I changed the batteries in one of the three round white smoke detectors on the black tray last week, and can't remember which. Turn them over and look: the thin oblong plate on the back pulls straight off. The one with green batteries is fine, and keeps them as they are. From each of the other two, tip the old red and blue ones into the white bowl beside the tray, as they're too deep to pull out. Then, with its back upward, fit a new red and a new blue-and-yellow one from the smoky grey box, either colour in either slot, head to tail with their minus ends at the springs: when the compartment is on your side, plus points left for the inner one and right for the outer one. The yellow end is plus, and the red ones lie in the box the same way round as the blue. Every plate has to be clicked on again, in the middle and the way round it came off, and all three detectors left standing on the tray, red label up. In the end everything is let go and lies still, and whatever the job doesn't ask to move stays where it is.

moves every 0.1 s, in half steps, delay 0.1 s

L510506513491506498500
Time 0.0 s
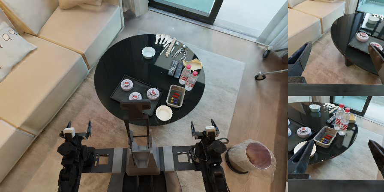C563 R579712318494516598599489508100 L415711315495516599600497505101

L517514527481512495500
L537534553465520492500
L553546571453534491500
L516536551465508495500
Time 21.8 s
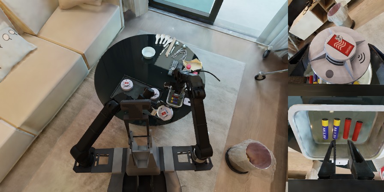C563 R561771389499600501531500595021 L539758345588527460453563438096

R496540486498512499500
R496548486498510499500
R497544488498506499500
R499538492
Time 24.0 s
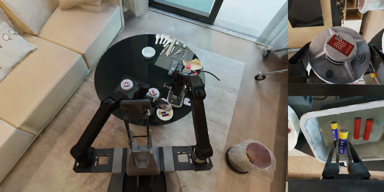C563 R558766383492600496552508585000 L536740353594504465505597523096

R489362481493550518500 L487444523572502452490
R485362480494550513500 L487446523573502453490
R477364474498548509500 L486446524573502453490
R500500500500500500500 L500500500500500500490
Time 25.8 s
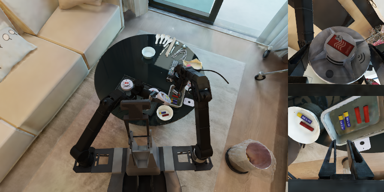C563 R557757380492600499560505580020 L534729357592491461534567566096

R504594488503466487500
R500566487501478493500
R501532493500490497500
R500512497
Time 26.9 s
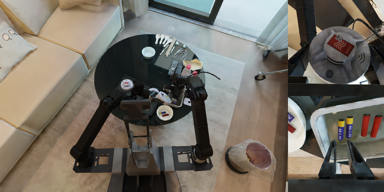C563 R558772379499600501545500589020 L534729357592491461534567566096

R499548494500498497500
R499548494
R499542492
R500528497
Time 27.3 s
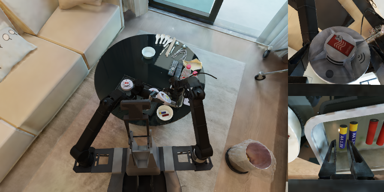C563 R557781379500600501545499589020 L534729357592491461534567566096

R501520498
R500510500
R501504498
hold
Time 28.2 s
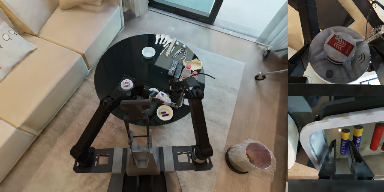C563 R557783378500600500545500589013 L534729357592491461535565568096

R499492502500500500488 L493474512533498478490
R500486500500500500488 L491468518547498471490
R500462500499504502488 L489464520551498469490
R499438502498506503490 L489464520552498467490
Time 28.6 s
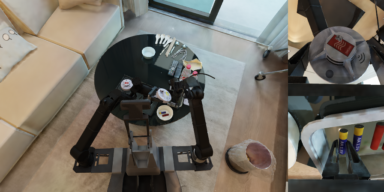C563 R558781377500600498545501589013 L532721359589486458545534583096

R496402505496522512490 L493474515540498476490
R495380503491538521490 L496486512525498484490
R496360502487552526490 L498496506511498493490
R497350500485560529490 L499504504
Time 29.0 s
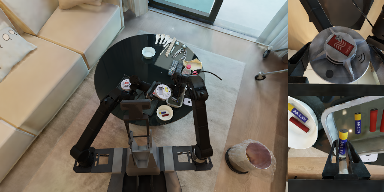C563 R556761375487599491564516575013 L531716361588484455547509588096

R491348495487556526490 L500506503
R488350493490554522490 L500506503
R473354486496552515490 L500506503
R465356483501550508490 L500506503
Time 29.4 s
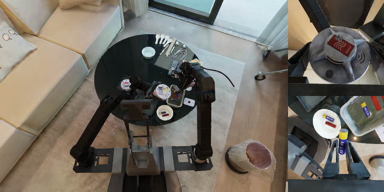C563 R554733373469594491585532541013 L531716361588484455547509588096

R440366473503546502490 L499506502
R424378470504546498490 L499504502
R408410470504538498490
R406436473503532500490
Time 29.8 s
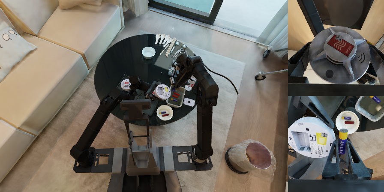C563 R540710368468595503594532508013 L531717361588484455547509588096

R431468481500518500490
R458492489499506502490
R484504497
R496504499
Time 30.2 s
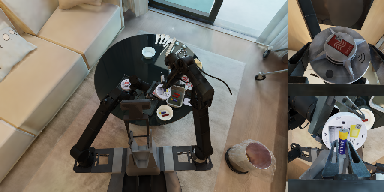C563 R531706365468595505595532500013 L531717361588484455547509588096

hold
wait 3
R494504498
R491508495501502498490
R488512490
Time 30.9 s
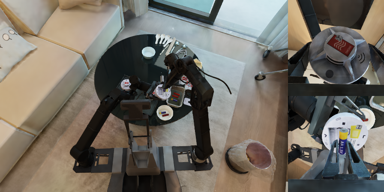C563 R530708365469595505595531499013 L531717361588484455547509588096

R484514488
R488514490
R491516495500502500490
R495510496
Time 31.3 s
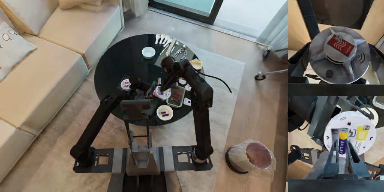C563 R527711364469595506595531498013 L531717361588484455547509588096

R495506496
R498502496
R501498493
R501498493
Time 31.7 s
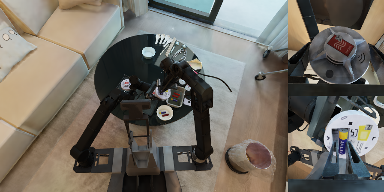C563 R526712363469595506595531498013 L531718361588484455546510588096

R501496493
R499498494
R499498494
R501498496
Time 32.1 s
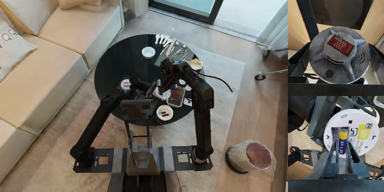C563 R526712363469595507595531498013 L531718361588484455547510588096

R500496497
R500496497
R500498497
R501500496
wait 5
R500500500500500500514
R500500500500500500508
R500500500500500500505
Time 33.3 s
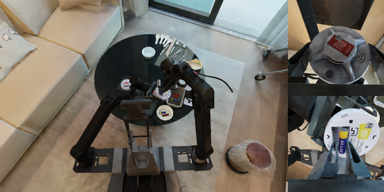C563 R526712362469595506595531498021 L531718361588484455547510588096

hold
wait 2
R502496501
R503492502
R507482501
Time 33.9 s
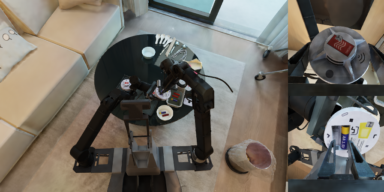C563 R527711362469595506595531498021 L531718361588484455547510588096

R508472499
R507474501
R506482502
R503494502
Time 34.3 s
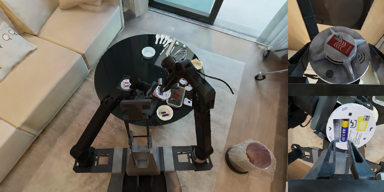C563 R528706361469595507595531498021 L531718361588484455547510588096

hold
hold
R502504501
hold
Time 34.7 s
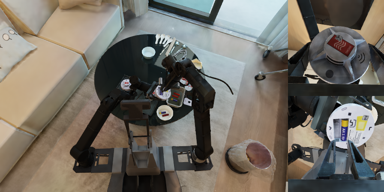C563 R528706361469595506595531498021 L531718361588484455547510588096

hold
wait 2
R511502512500510500500
R522502520500522500500
R544512541497546498500
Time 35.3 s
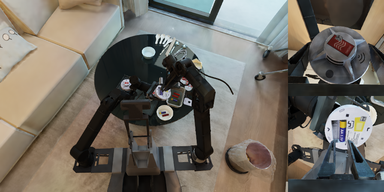C563 R530706363469595508595531492021 L531718361588484455547510588096

R560520556495564496500
R568544565491576493500
R565566562486580492500
R556594552480576489500
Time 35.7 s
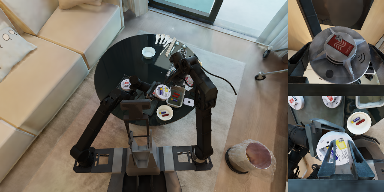C563 R542713375479596516578526444021 L531718361588484455547510588096

R548610546478574490500
R543620539478572492500
R541626535478572492500
R542626531481574492500
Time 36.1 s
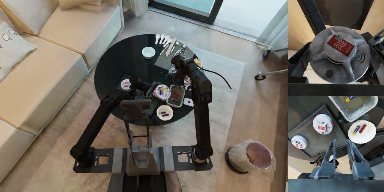C563 R551734383490599509538512408021 L531718361588484455547510588096

R541626532483574492500
R540624530486570492500
R536624529489568494500
R527612521493554497500
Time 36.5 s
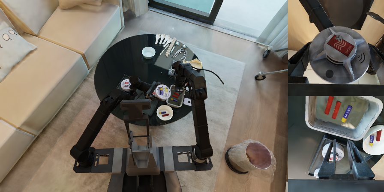C563 R558758390498600502486502401021 L531718361588484455547510588096

R520598513494540495500
R511568506497522498500
R506542502498508499500
R502516501
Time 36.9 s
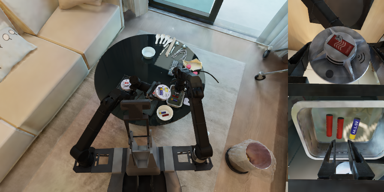C563 R561773391500600499469499405021 L531718361588484455547510588096

R500504503
hold
hold
R500508503
R502516504501504498500
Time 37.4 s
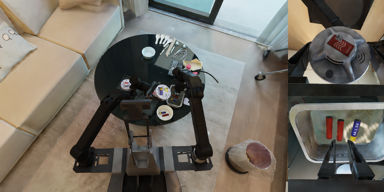C563 R561773392500600500468499405021 L531718361588484455547510588096

R503528502
R503538502500504500500
R504540501
R504538498
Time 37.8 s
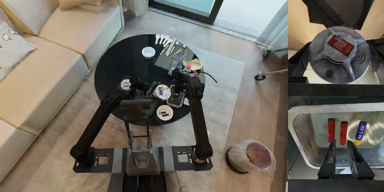C563 R561779393500600500466500406021 L531718361588484455547510588096

R502526497
R501516498
R501508498
hold
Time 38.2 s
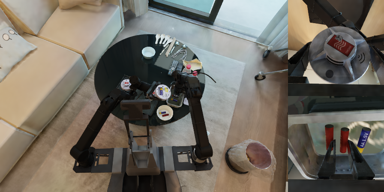C563 R561783392500600500466500406021 L531718361588484455547510588096

hold
hold
hold
R500498500503500500479
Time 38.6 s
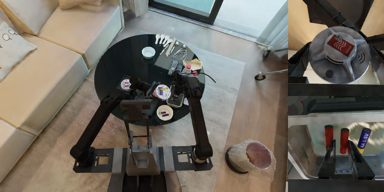C563 R561783392500600500466500406021 L531718361588484455547510588096

R500498500501500498479
R500498500500500500488
R499498502500500500488
R500498500500500500488
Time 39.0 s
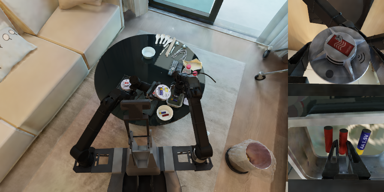C563 R561783392500600500465500406013 L531718361588484455547510588096

R500496500
R498492499
R498474499
R499454502500498500490
R497422500502484497490
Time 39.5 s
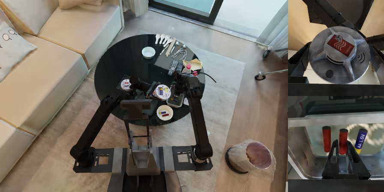C563 R562780391501600498465499406013 L531718361588484455547510588096

R493402497504472495490
R484382488506458492490
R477370481506446489490
R472366475507440488490
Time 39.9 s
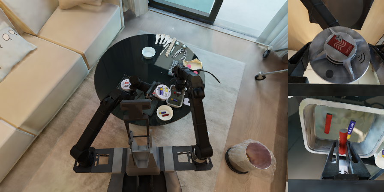C563 R560760388507600500493501400013 L531718361588484455547510588096

R469366475509438489490
R466368473509436495490
R464368471510434500490
R467372468510430510490
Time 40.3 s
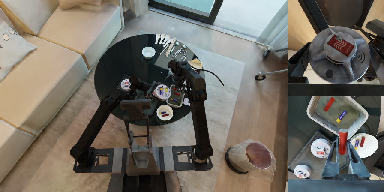C563 R554735383509599509539505408013 L531718361588484455547510588096

R465376467509426517490
R459390462510424523490
R453404460509422527490
R435424453508422525490
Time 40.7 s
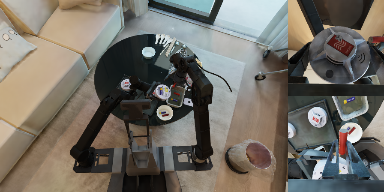C563 R546714375487598513581518444013 L531718361588484455547510588096

R425440453511422522490
R418464452509430517490
R423482456508442512490
R445496469505464507490
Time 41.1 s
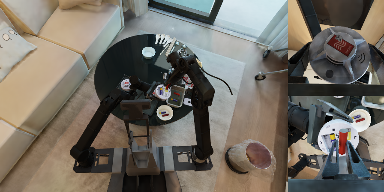C563 R531706366470595508595531490013 L531718361588484455547510588096

R467502481502482504490
R488504493502492501490
R494500498
hold
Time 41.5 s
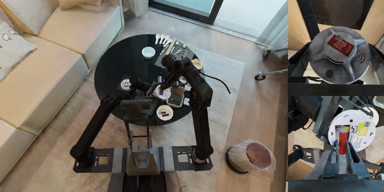C563 R527706364468595506595532498013 L531718361588484455547510588096

hold
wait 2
R495504496
R491508493498498499490
R488516493
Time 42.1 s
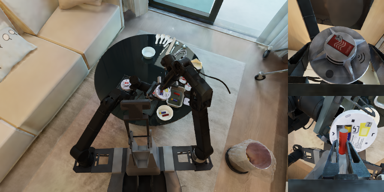C563 R526707363468594506595533499013 L531718361588484455547510588096

R487522494498498499490
R491522498
R494514498
R498506503
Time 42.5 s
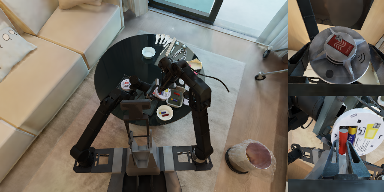C563 R524710363468595505595532500013 L531718361588484455547510588096

R501502506
R501500508
R501500508
R499502504
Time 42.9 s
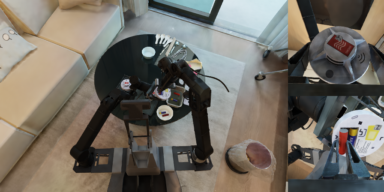C563 R523710363468594505595532500013 L531718361588484455547510588096

R500504503
hold
hold
R502504501
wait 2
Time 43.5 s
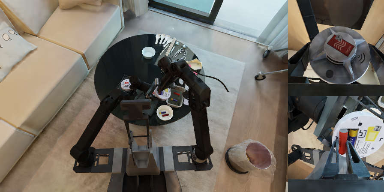C563 R523710364468595505595532500013 L531718361588484455547510588096

hold
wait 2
R500500500500500500514
R500500500500500500508
R500500500500500500505
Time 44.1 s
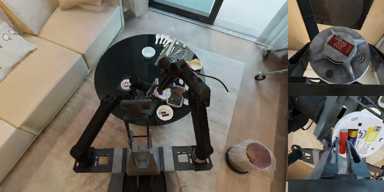C563 R523711364468595505595532500021 L531718361588484455547510588096

hold
hold
hold
R502496501
R502492501
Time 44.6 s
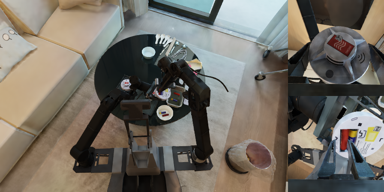C563 R523710364468595505595532500021 L531718361588484455547510588096

R506480499
R510472498
R508472499
R504476501
